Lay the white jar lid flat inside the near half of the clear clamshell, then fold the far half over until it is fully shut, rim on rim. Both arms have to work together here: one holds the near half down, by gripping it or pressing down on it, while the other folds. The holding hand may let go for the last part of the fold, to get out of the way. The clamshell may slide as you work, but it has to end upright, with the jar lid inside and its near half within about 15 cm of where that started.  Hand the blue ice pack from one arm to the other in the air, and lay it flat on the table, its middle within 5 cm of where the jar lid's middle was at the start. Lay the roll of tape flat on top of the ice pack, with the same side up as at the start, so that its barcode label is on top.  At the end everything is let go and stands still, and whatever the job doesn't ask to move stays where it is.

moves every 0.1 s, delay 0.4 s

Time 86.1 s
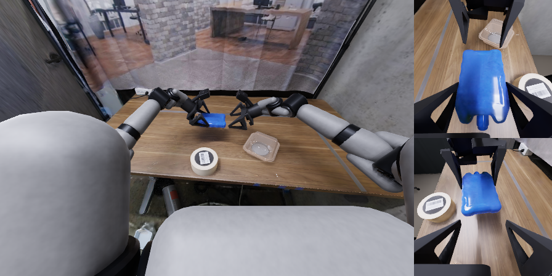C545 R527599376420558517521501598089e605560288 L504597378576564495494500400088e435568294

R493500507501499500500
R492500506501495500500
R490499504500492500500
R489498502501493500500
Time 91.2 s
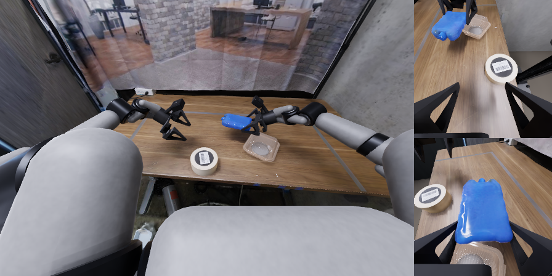C545 R549602374424558530539503592088e614556277 L479598352578562492489500401089e413556271

R528499501502507499490e507495488 L490512482
R524499499502506499490e507496488 L501512488
R526499498501508501490 L510512491
R536501497500509500490 L515513488501501499500
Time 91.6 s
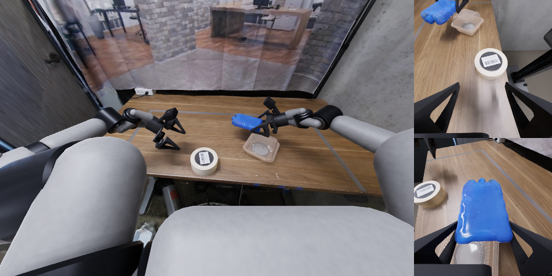C545 R561602373428558537548503588088e618552271 L474601344578562491488500401089e409550264

R528500500501507499490 L509513491
R527498500502507499490 L508510496
R532497500502508500490 L510508499
R541499499501510498490 L514508499
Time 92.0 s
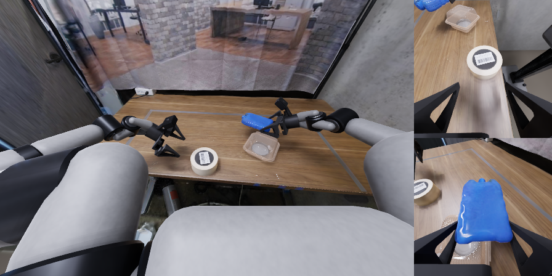C545 R571603372432558544557504582088e620548267 L477605339578562491488500401089e408547262

R529500501501507498490 L509506500
R528499501501506499490 L504503501
R531497501502508500490 L500503501
R541499499501510499490 L500503501
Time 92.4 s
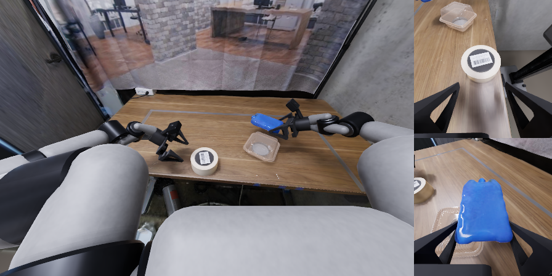C545 R582603371437558551565503576088e622542263 L480608337578562490488499401089e408549262

R529500499501507499490 L500503501
R526501499501507499490 L500502501
R532502499501508500490
R538503498501509500490
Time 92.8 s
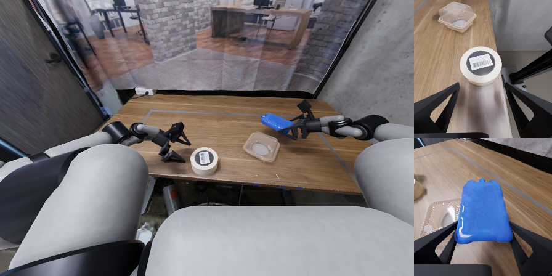C545 R595602371443558558573502569088e623537261 L481609337578562490487500401089e408551262

R528502499500506498490
R523504499500505499490
R529508499501506500490
R532510499501507500490
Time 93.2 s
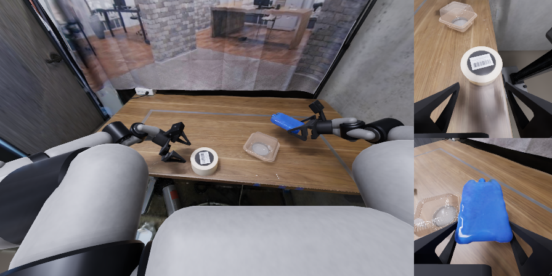C545 R607603370449558564579502561088e623533260 L481609338578562491488500401089e408551262

R531513498501507500490
R530515497501506500490
R527515498500505500490
R527515498500505500490
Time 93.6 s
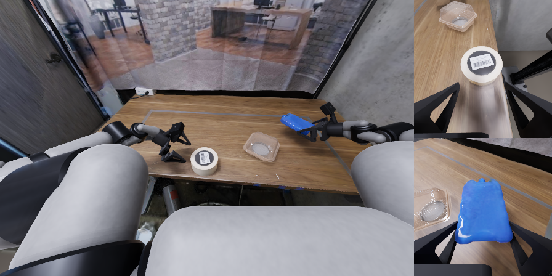C545 R619605370456559568584500554088e623533260 L481609338578562491488500401089e408551262

R527515499501504500490
R526510500501504499490
R526510500502504500490
R526511501502504500490
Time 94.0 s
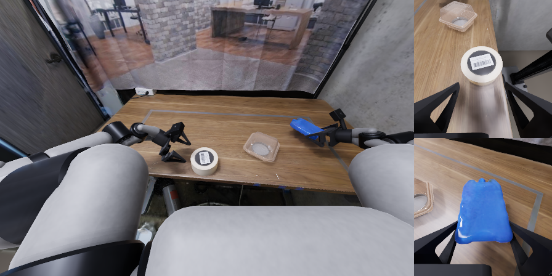C545 R629612367462559571589502546088e623537260 L481609338578562491488500401089e408551262

R527513500501504500490
R520512499500503500490
R514512500500503500490
R512508501
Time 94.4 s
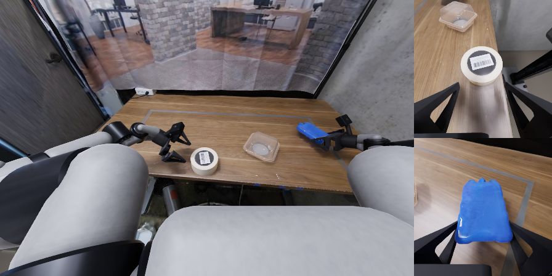C545 R641617367467558574592501540088e623544261 L481609338578562491488500401089e408551262

R510505501501501500490
R507501502
R504501503
R503501504
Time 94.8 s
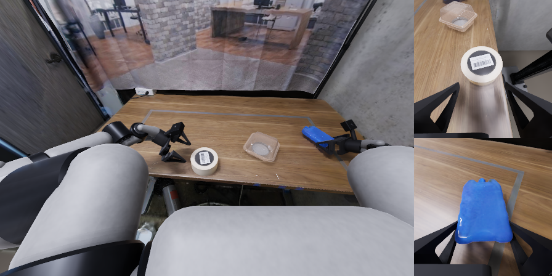C545 R648623366470559575593501536088e622551261 L481609338578562491488500401089e408551262

R503502503501501499490
R502502503
R502502503
R501504502
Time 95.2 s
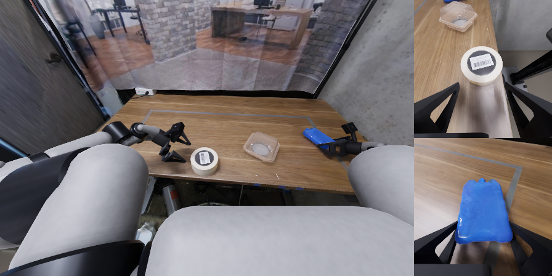C545 R650625365471559575594502535088e621554262 L481609338578562491488500401089e408551262

R501503501
R501503500
R501503499
R502503499
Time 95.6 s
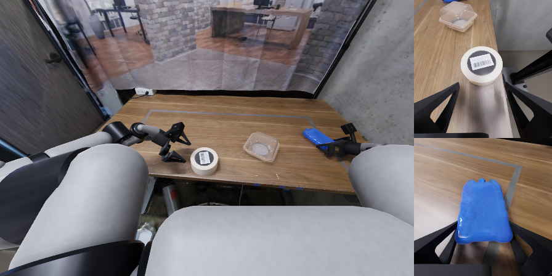C545 R650626366471558576594501535088e621555262 L481609338578562491488500401089e408551262

R501503500
R502503500
R501502499
hold
hold
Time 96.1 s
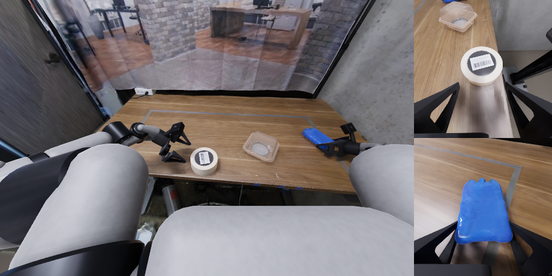C545 R650626366471558576594501535088e621556262 L481609338578562491488500401089e408551262

R499501501500499500514
hold
hold
hold
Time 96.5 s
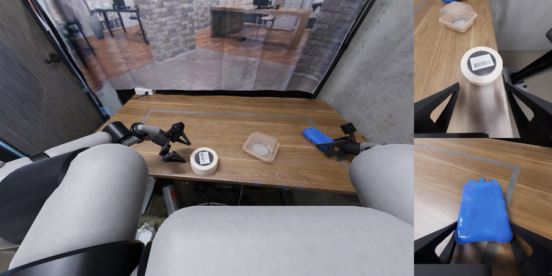C545 R650626367471558576594500535088e621556263 L481609338578562491488500401089e408551262

R501502499
R501501498
R501500498
R502492495
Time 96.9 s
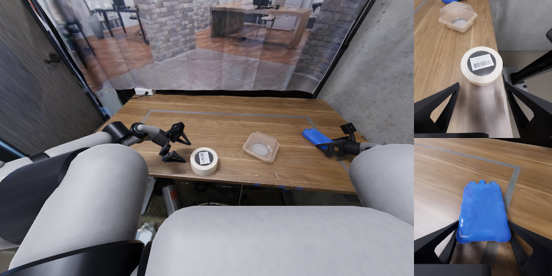C545 R650626367471558576594500535089e621555262 L481609338578562491488500401089e408551262

R503485492
R501476488
R496472485
R486467483
R479462484
R473467488500499498500
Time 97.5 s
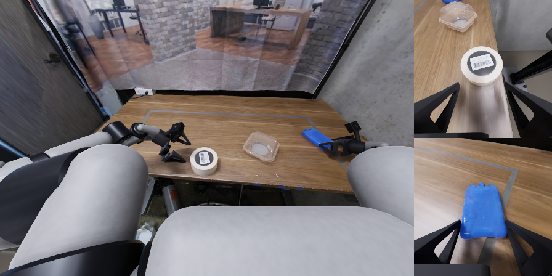C545 R651620364470557577594501535089e622547261 L481609338578562491488500401089e408551262

R473472492501498498500
R474478494501498499500
R471489491500496500500
R468494491500495500500
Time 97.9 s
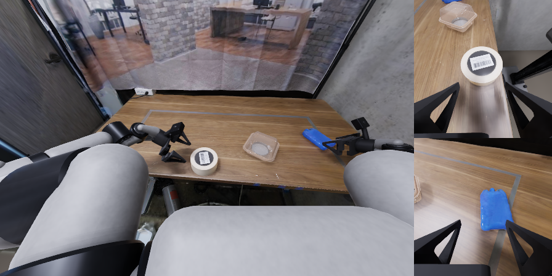C545 R642609357470559575593502536089e622528259 L481609338578562491488500401089e408551262

R464497491500495499500
R478498495501497499500
R479498494501496499500
R473500491500495499500
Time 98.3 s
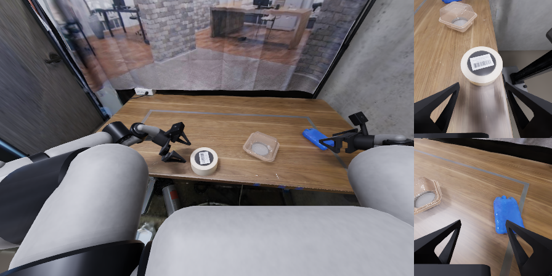C545 R630604354466559573591502541089e619517257 L481609338578562491488500401089e408551262

R463500490499494500500
R477499495500497500500
R479499494500497499500
R472500491500495499500
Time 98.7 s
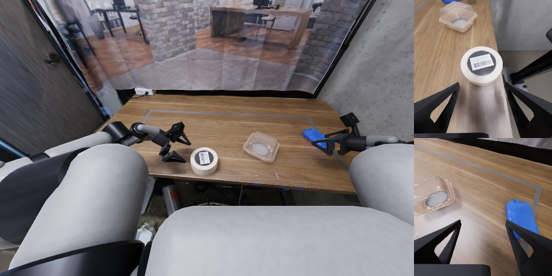C545 R619604351462559571588501547089e618514256 L481609338578562491488500401089e408551262

R462499489500493500500
R477499493500496500500
R479499494500497500500
R471500492500496499500
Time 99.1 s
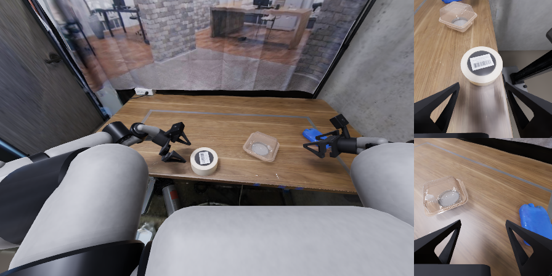C545 R607604348457560568585501553089e617511256 L481609338578562491488500401089e408551262

R462501489500494500500
R477501492500496500500
R480501492499497499500
R472501491499496499500
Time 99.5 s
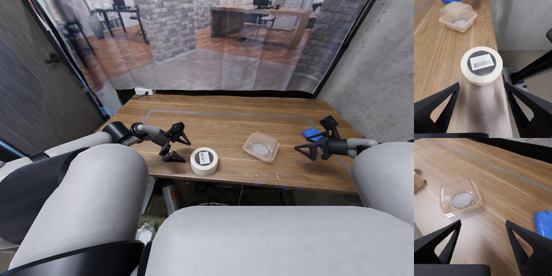C545 R596603346452559565581500559089e617510255 L481609338578562491488500401089e408551262

R461500489499494500500
R478501493500497500500
R478500493500496500500e502506495
R470500492500495499500e503508494
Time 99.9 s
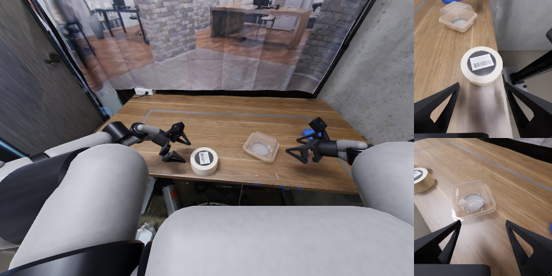C545 R585603342448560561576501565089e616509255 L481609338578562491488500401089e408551262

R463499492500494500500
R473497496501496501500
R477500494500497500500
R470500492500495499500
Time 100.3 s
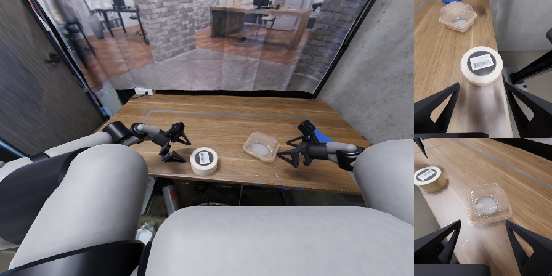C545 R575605338445562556572501569089e617510254 L481609338578562491488500401089e408551262

R460499490500493500500
R474499494500496501500e504513497
R476501493500497501500e504515497
R470498494501495500500
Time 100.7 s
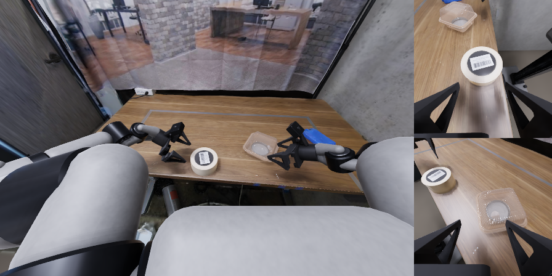C545 R563603336441561553567500574089e618513254 L481609338578562491488500401089e408551262

R463495495502494500500
R474498494500496500500
R475498495500496500500
R470500492500495499500
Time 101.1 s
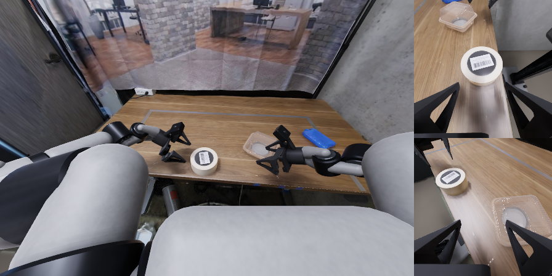C545 R552604332438562548562501578089e619518254 L481609338578562491488500401089e408551262

R461498491501494501500
R475496496501496501500
R475498497501496501500
R470502495500496499500
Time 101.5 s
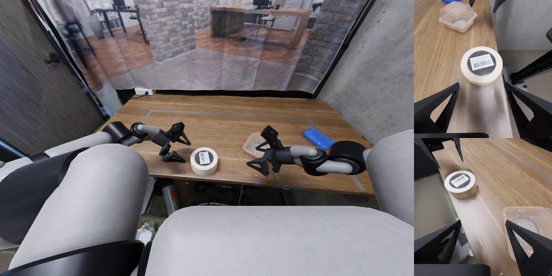C545 R541605329435563543556502583089e620524256 L481609338578562491488500401089e408551262

R462502493500495501500
R476499497500497501500e495510514
R481503501500498501500e493507516
R484505509
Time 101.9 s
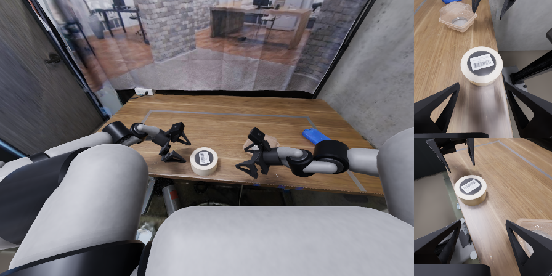C545 R529605327432563539551501586089e620531260 L481609338578562491488500401089e408551262

R481504509
R483505503500499500500
R489506503e493504513
R493505502e494497510
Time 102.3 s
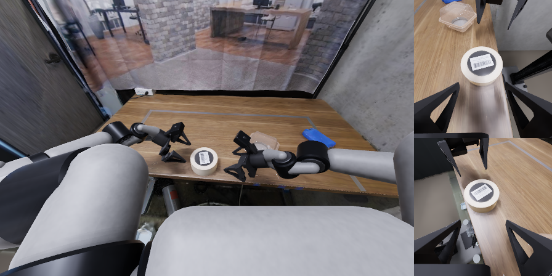C545 R520606327431562537547501588089e618538266 L481609338578562491488500401089e408551262

R494501504
R493499505
R495503503
R495504503
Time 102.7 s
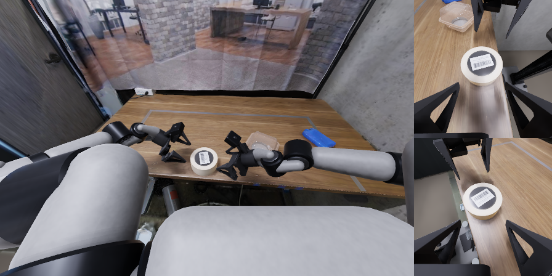C545 R515609327430563534546502589089e616542271 L481609338578562491488500401089e408551262

R495505503e495500508
R497504503e495497507
R499501502
R499498501
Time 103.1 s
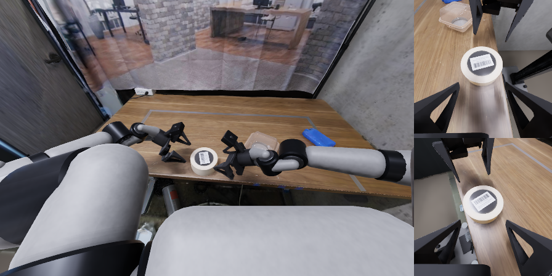C545 R512609329430562535545501589089e614543274 L481609338578562491488500401089e408551262

hold
hold
hold
hold
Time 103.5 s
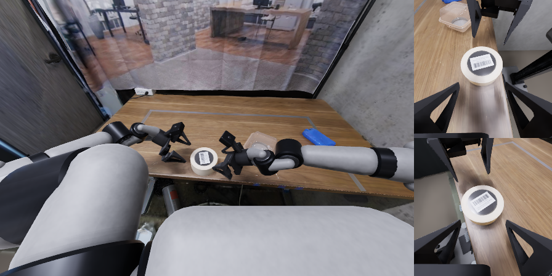C545 R511610330430562535546501589089e613543276 L481609338578562491488500401089e408551262

hold
hold
R499507500 L501507500
R498512500 L503513500
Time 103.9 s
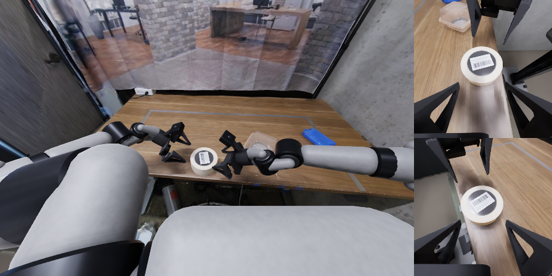C545 R512610330430562536546501589089e613543276 L481609338578562491488500401089e408552262

R497521501 L506521499
R497525500 L505525499
R497524499 L505523499
R494517500 L506517499
R493513502 L507513500
R493510502 L506511499
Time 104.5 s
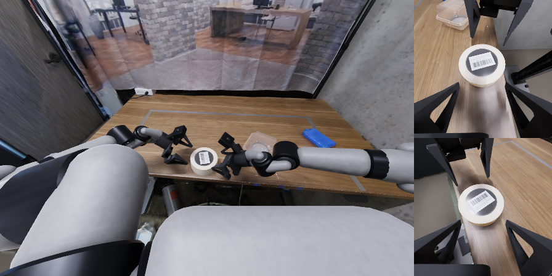C545 R511615331430562536547501588089e612546277 L483615338578562491488501401089e409556262

R496508502 L504509499
R496506503 L504507499
R495505504 L505505499
R494504504 L506504499
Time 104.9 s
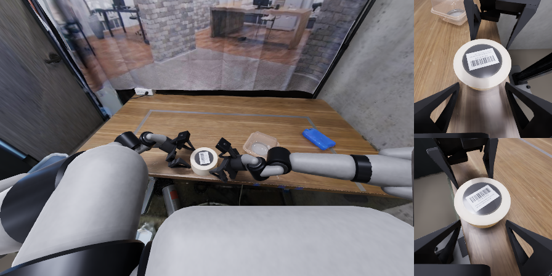C545 R508620331430562536546502589089e610551279 L486620337578562491488501401089e411562262

R496503504 L506503500
R496502504 L506502499
R496502502500499500488 L506501498499500499488
R496502501500499500488e500510498 L506501496499500499488
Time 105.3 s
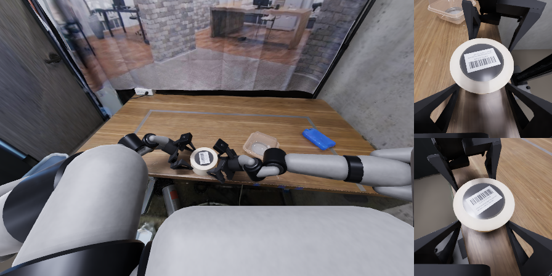C545 R506621331430562536546502589089e609553280 L487621337578562491488500401089e412564263

R497501501500499500489e500509498 L506501496499501498489
R497502500500500500490 L507502494499502498490
R497501499500499501491 L507502494499501498491
R497502499500499501491 L507502494499501498491
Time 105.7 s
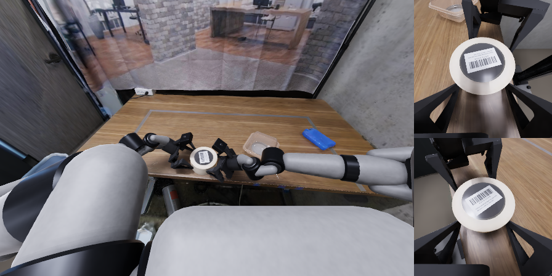C545 R506621333431562536547501588088e608554281 L487621339577564492490501401088e412564263

R498502499 L507502494
R498502499 L507502493
R498502499 L507502493
R498502499 L507502494
R498502499 L507502494
R498502499 L507502493
R498502499 L507502493
R498502499 L507502493
R498497499 L507497493
R498492499 L507492494
R499481500 L507481494
R495470501501499500495 L509469495499502497494
R494459504 L508461496500502497500
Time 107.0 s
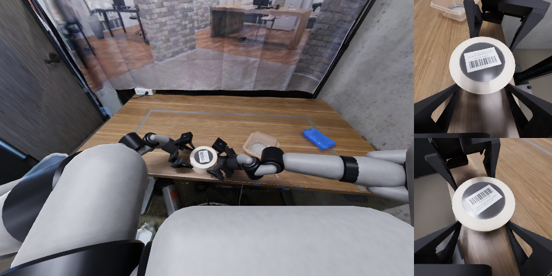C545 R506621333431562537547501588087e609554280 L487621339576564493490501400087e412563263

R493455504503499502500 L509456497501502498500
R494458502 L509459495500503498500
R494461502502499502506 L509462495500503497506
R494469502 L509471495500502497500
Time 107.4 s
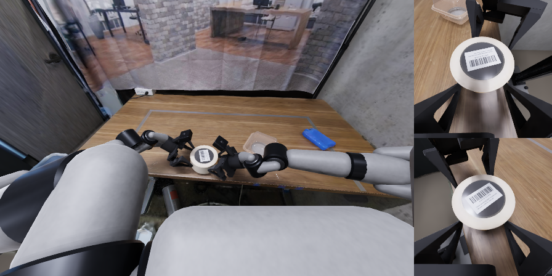C545 R507614332432564535547502588083e610550280 L486614338576564492491499400082e410557263

R495477501 L509479495500502497500
R495487501e498489502 L510487494500503497500
R495491501e498492503 L510492494500503497500e500495501
R494492502 L509495494500502497500e500497501
